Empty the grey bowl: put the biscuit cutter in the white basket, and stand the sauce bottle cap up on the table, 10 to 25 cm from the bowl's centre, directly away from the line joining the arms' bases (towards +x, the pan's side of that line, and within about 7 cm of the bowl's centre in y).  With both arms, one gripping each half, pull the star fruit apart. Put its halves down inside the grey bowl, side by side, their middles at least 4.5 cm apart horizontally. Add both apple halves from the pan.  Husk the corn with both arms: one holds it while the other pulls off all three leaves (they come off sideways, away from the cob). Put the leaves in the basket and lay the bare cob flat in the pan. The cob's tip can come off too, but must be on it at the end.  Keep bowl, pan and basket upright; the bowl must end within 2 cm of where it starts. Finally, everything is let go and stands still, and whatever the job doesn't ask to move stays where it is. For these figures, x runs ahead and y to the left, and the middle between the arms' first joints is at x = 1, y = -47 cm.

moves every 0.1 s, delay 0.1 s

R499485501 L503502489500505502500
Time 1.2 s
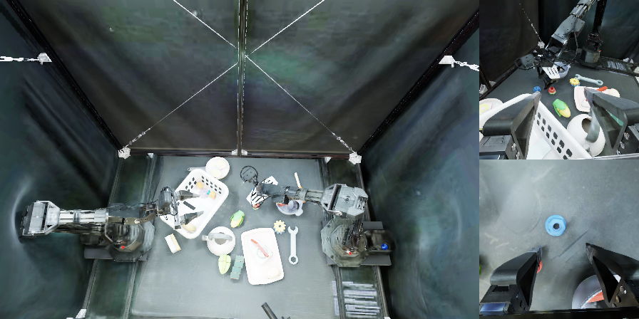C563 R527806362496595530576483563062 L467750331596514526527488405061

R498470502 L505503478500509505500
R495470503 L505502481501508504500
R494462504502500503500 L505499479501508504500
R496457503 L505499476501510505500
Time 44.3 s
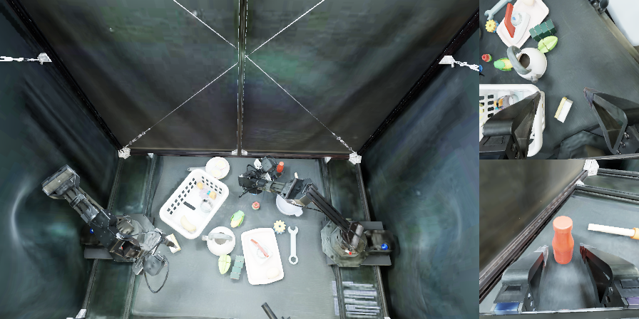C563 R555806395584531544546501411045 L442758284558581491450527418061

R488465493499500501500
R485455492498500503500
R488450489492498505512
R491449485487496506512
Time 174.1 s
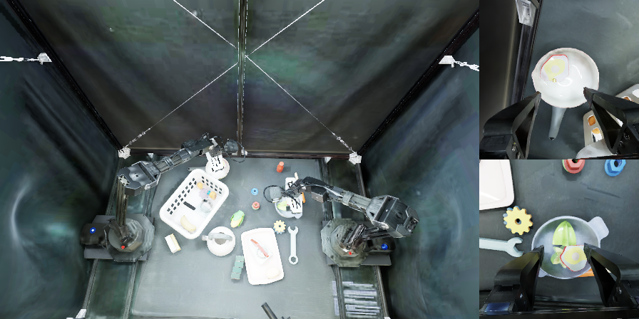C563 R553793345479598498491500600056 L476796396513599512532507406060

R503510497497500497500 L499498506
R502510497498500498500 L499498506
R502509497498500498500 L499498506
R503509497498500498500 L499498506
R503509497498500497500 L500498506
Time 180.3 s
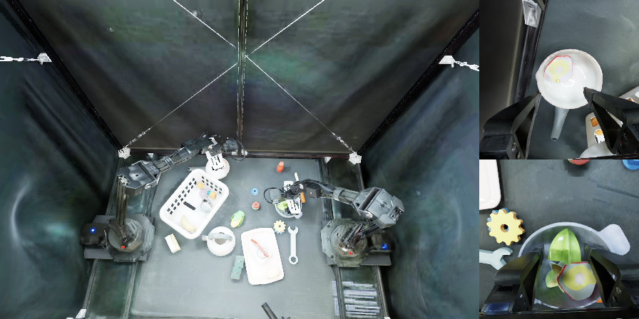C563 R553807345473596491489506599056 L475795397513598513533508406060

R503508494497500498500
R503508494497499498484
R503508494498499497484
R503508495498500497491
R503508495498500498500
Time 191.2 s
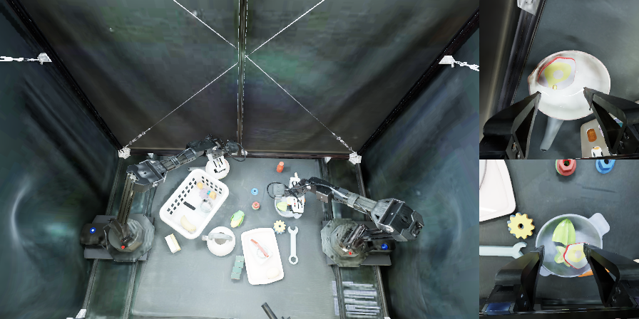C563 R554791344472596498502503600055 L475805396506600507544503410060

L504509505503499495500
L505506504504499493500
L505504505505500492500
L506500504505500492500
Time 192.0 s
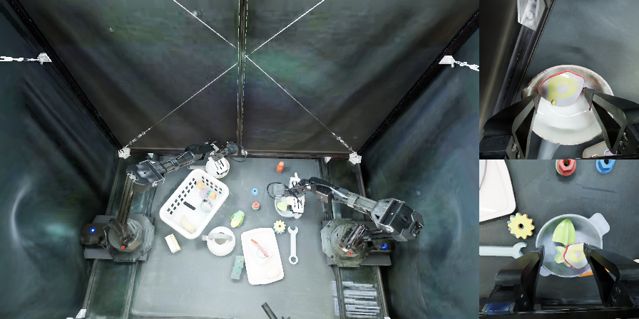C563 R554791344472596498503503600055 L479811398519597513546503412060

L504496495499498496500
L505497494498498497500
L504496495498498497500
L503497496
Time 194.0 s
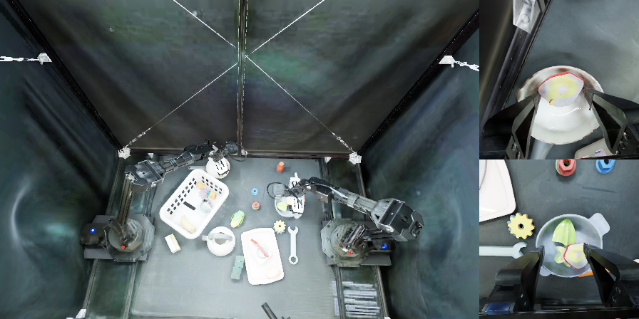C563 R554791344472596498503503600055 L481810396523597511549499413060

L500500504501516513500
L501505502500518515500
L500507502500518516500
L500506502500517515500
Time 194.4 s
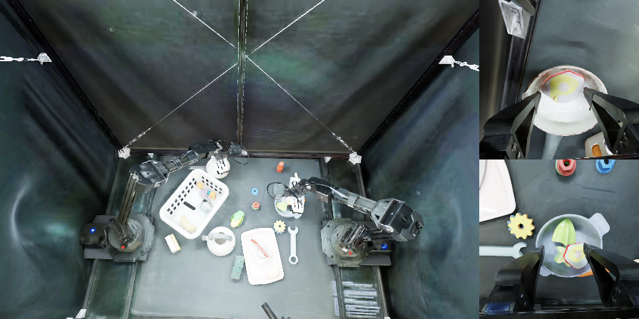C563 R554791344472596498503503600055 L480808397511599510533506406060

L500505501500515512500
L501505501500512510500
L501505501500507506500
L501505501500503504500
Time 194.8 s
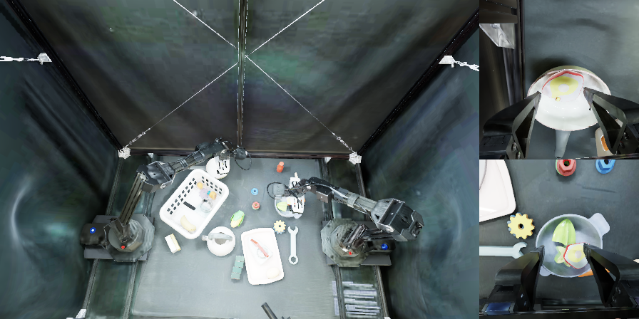C563 R554791344472596498503503600055 L480808397500600510517510402060

L500505501
L500506501
L501505500
L501505500
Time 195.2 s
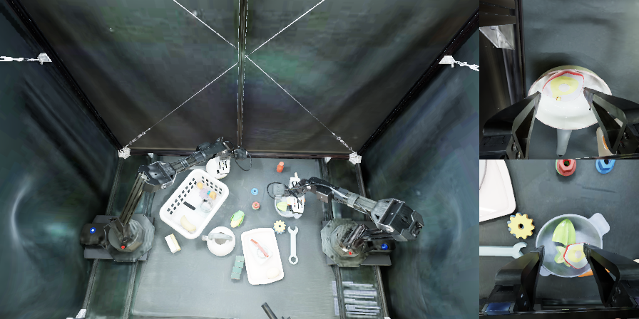C563 R554791344472596498503503600055 L480808398498599510515510402060

L501506500
L501505500
L501505500
L501505500
L501506500
L501505500
L501504500
L501504500
L501504500
L501504500
L501503500
L501503500
L500504500
L501503500
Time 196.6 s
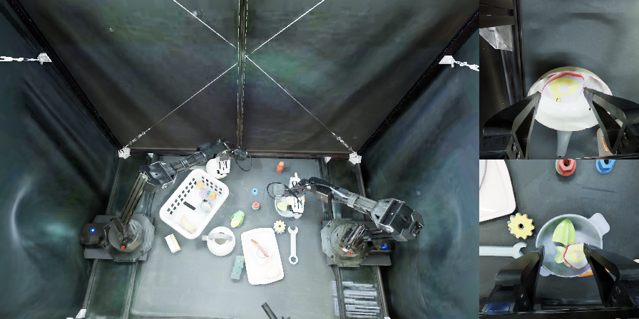C563 R554791344472596498503503600055 L480809398497599510515510402060

hold
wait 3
L501502500
L501503500
L502503500
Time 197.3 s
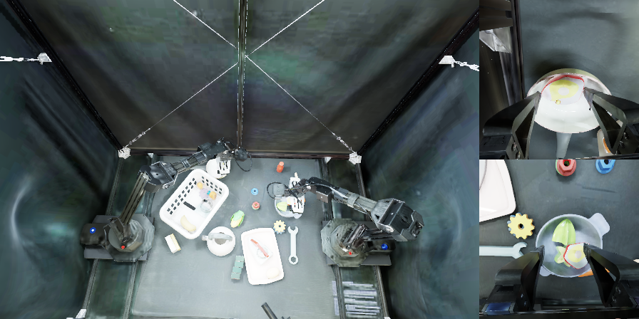C563 R554791344472596498503503600055 L480809398497599510515510402060

L503503500
L502502500
hold
hold
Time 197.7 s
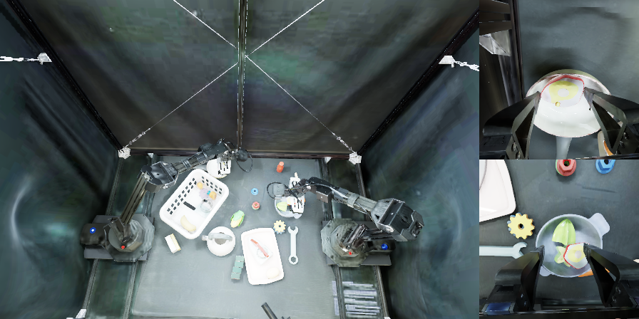C563 R554791344472596498503503600055 L481810398497599510515510402060

hold
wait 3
L501501500500500500484
L501501500500500500484
L500500500500500500490
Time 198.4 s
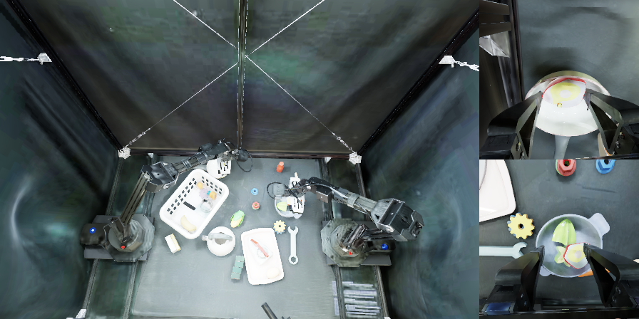C563 R554791344472596498503503600055 L481810398497599510514510402053

L499501499500500500493
L499501499500500500493
L499500499500500500493
hold
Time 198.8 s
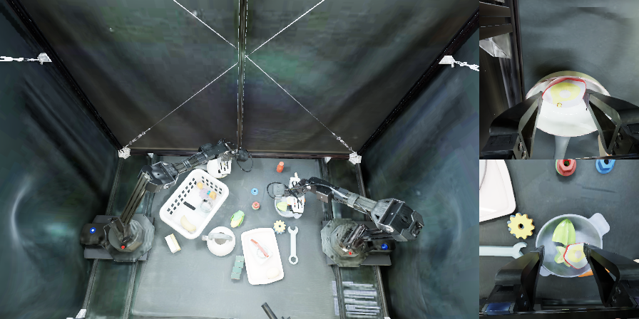C563 R554791344472596498503503600055 L482810398497599510514511402052

hold
hold
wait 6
L500490499499500500504
R500500499 L500479498
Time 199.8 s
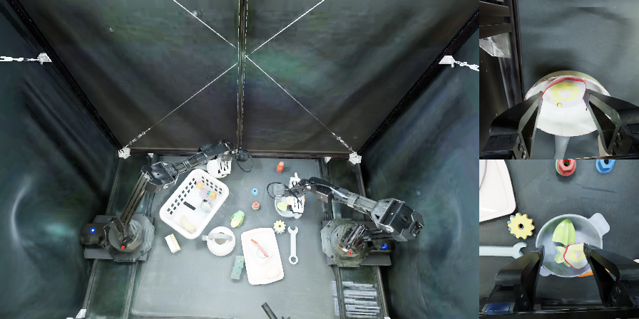C563 R554791344472596498503503600055 L481810398497599510514510402051

R500500499499500501500 L505468496500502497500
R500500498 L512457496502503492500
R500488495499500501506 L522454492503506486500
R500477490499500500506 L528457487502509481500
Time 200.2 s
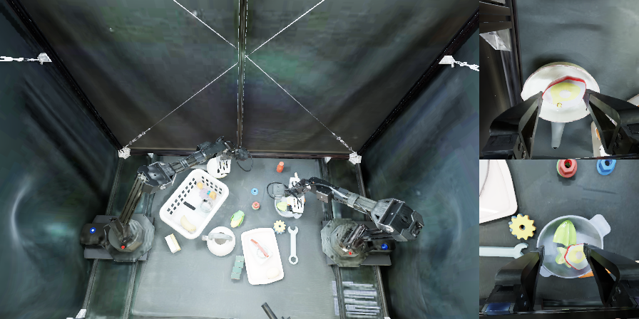C563 R554791344471596497502503600055 L481804395498600508513508401051

R501466487 L532466483502510481500
R501462484 L535472480502509483500
R502464485 L534477480501507485500
R502468481500498499500 L535481480501506487500
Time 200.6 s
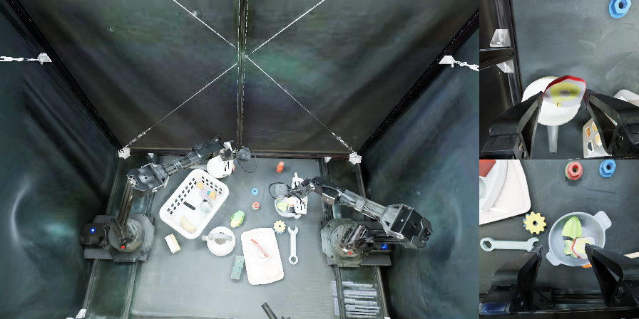C563 R555781339472596496503505600060 L492793388520598508504508400051

R503471477499497497500 L536483480501505488500
R503472473499496496500 L537486479502506489500
R502480482500497498500 L528487486502504492500
R504484480500497497500 L528486487502504491500
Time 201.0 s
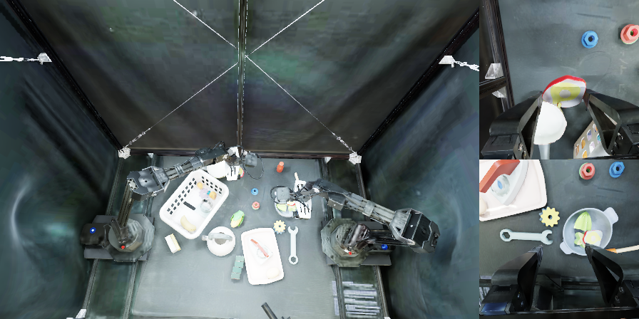C563 R556772331475597494500506600060 L503790380532595506498507400051

R506485476500497494500 L533484486502504490500
R506482469500495493500 L539483483502505488500
R503487478500496495500 L530486487501504491500
R505488482501497495500 L530489486501504492500
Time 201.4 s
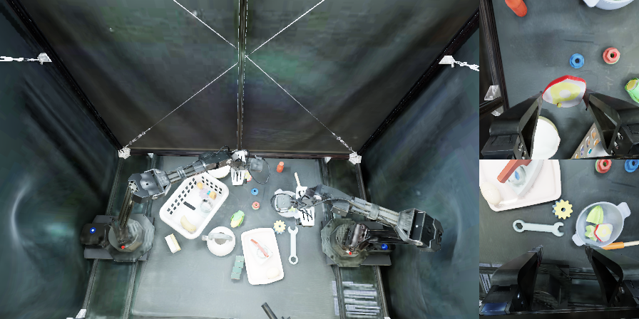C563 R558767324481598493498507600060 L511787375540592506495508400051

R507488482501497494500 L533490486501504491500
R509486477502496493500 L539490482501505489500
R506490484502497496500 L530492486501504492500
R506491487502497496500 L530494486501504493500
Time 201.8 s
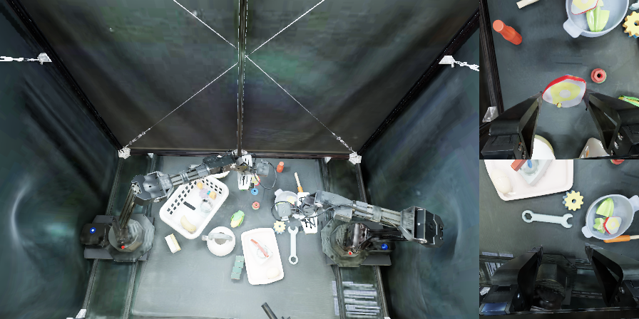C563 R560763316490599493494506600060 L521784368549587503490509401051

R507490488502498496500 L534493486501504492500
R508488485502498495500 L538494483501504491500
R508488486503498496500 L541498479501504491500
R508489488503498496500 L542502478501504492500
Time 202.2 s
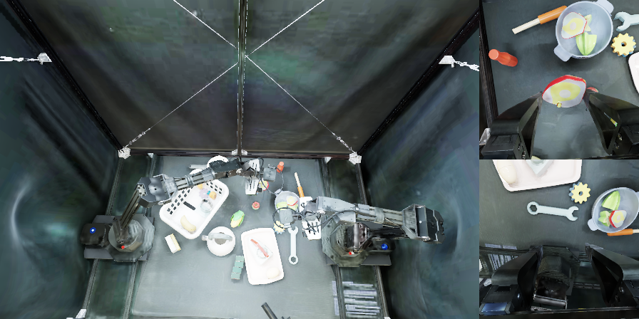C563 R563761311496600495492505600060 L531783362556583501487511401051

R506492492503498497500 L534501484501502494500
R503495496 L531505488500501496500
R500497499 L530507490500500497500
R499497501 L524508493
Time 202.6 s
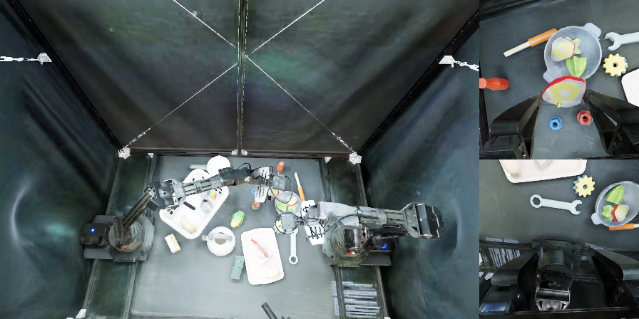C563 R565759308499600497491503600060 L542785355559580500484511402051

R499497501 L521506494
R499498501 L519504494
R499498500 L517504495
R499498500 L515503496
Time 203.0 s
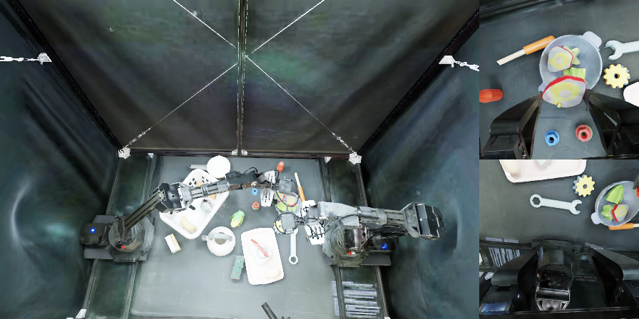C563 R565758308499600497491503600060 L548789352560580500484511402051

R499498500 L513501498
R499498500 L512500498
R499498500 L510500499
L511500498
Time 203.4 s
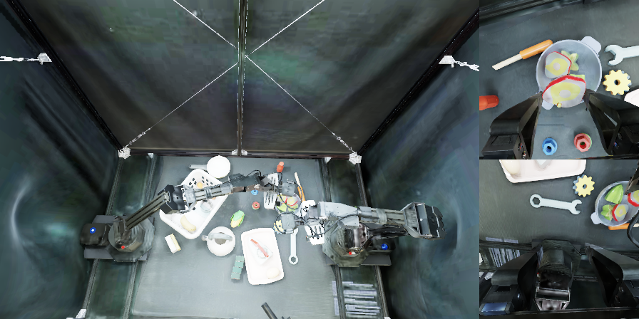C563 R565758308499600497491503600060 L551791351559580500484511402051

L511500498
L509499499
L507496500
L505495502
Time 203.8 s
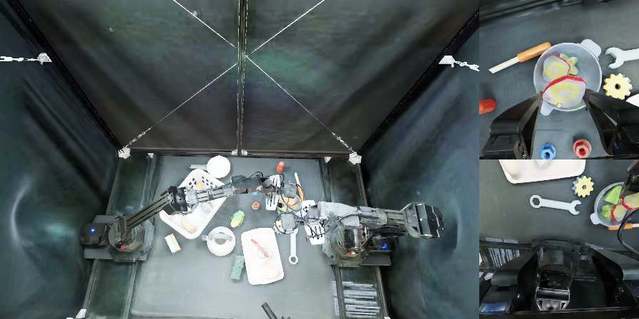C563 R565758308499600498491502600060 L553792350559580500484511402051

L505495501
L504495502
L504495502
L504495502
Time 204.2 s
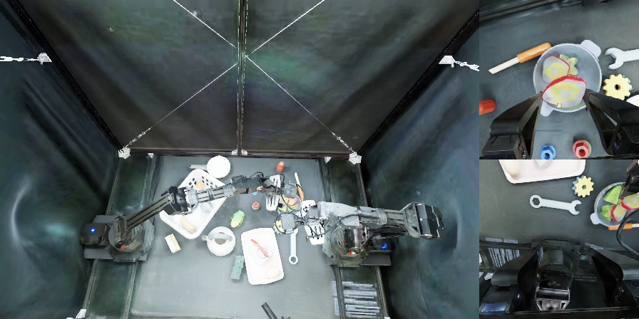C563 R565758308499600498491502600060 L553792349560580500484511402051

L504495502
L504494502
L504495502
L504496502
L503496502
L503497502
L503496502
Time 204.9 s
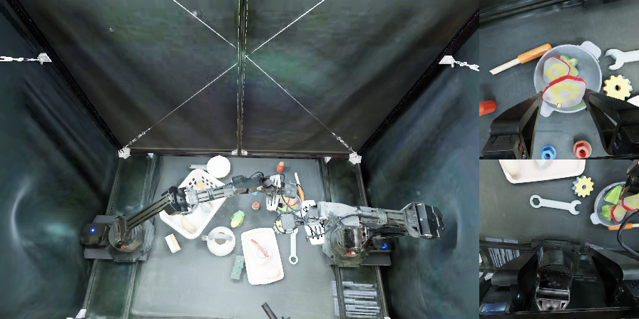C563 R565758308499600498491502600060 L553792350560580500484512402051

L502497502
L503496502
L502498502
L502497502
L502497502
L502497502
L502497502
L502497502
L502497502
L502497502
L502497502
L502497501
L503502501501500498500
L504506502502499498500
L502509503
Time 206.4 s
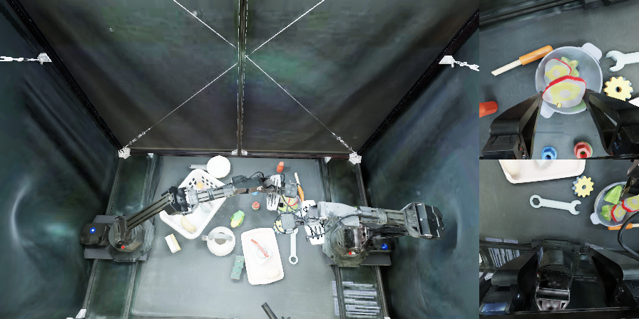C563 R565758308499600498491502600060 L554792350561579501485512402051

L501510501
L501512499
L501512499500500500500
L500511500
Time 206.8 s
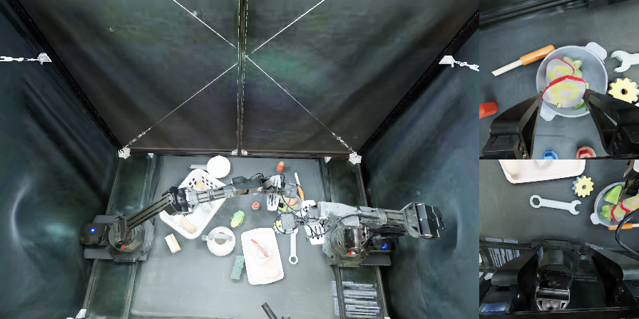C563 R565758308499600498491502600060 L555794351562579502486514402051

L500511500
L500508499
L500506499
L500504499
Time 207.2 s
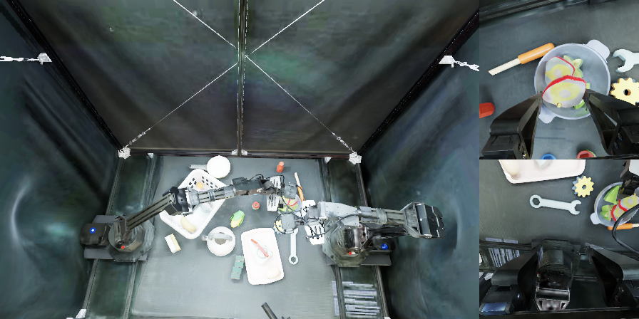C563 R565758308499600498491502600060 L555796351562578502486514402051

L500503499
L500503499
L500502499
L500502499
L500502499
L500502499
L500502499
L500502499
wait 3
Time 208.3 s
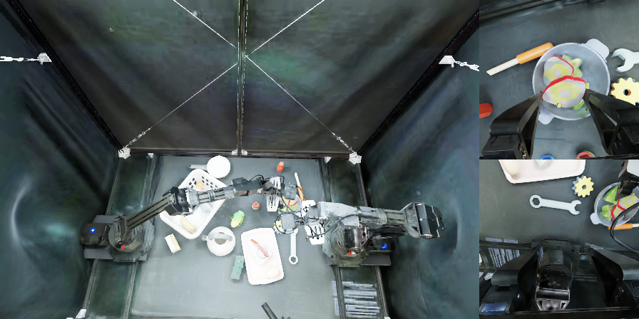C563 R565758308499600498491502600060 L555797350562579502486514402051

hold
L499503501
L499504501
L498505502501499500506
L498504502
L499500502500500499508
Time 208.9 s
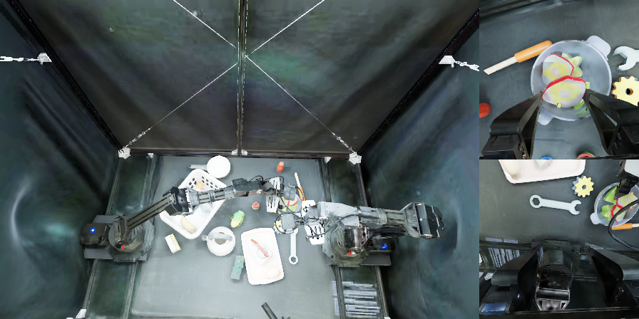C563 R565758308499600498491502600060 L555799350562579502486514402052

L499498501
L499497501
L500495501
L500494502
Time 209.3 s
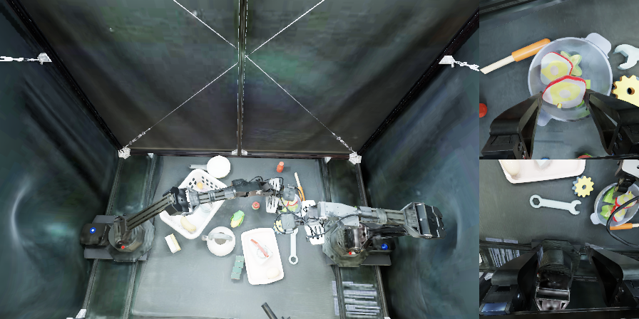C563 R565758308499600498491502600060 L554800350562579502485513402052

L500493502501499499514
L500494502
L500493502500499500496
L500492503500499499492
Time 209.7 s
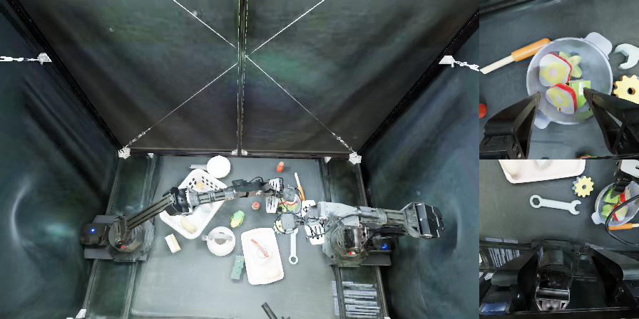C563 R565758308499600498491502600060 L554801350562579502485514402058

L500493503500500499495
L501492503
L500491503
L500491504
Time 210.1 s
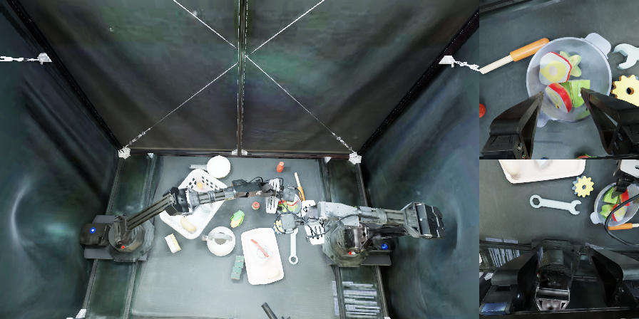C563 R565758308499600498491502600060 L554801349562579501485513402052

L500493504
L500492504
L500491504
L500492504
L500492504
L500491504501499499508
L500492504500499499508
L500492504500499499505
L500492503
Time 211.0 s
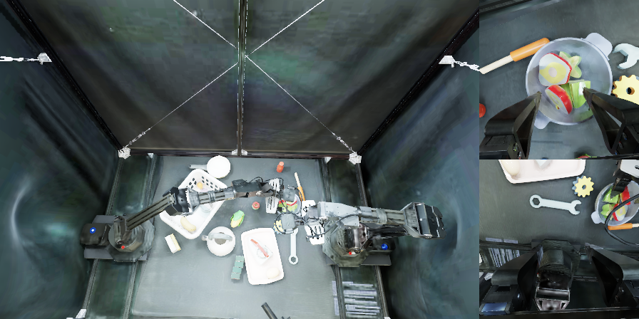C563 R565758308499600498491502600060 L554801350562579502485514402059

L500492504
L500492504
L500492504
L500492504
L500492504
L500492504
L500492504
L500493503
L500492504
L500492504
L500494503
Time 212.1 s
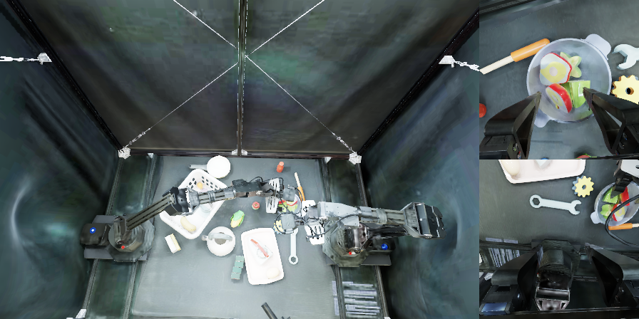C563 R565758308499600498491502600060 L554800350562579502485514402059

L500496503
hold
L501499498
L501498499
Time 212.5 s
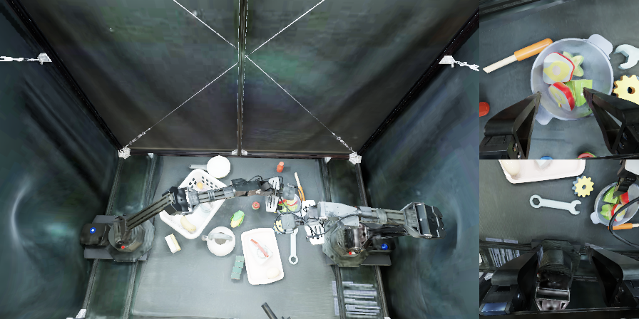C563 R565758308499600498491502600060 L554799351562578502486514402059

L501498499
L501498499
L501498499
L501498499
L501498499
L501499498
L501499498
L501499498
L501499498
hold
L501499498
L501500498
L501499498
hold
L498488499
R500500500499500501500 L495477500
R501500499 L489468497499498502500
L484468494498495503500
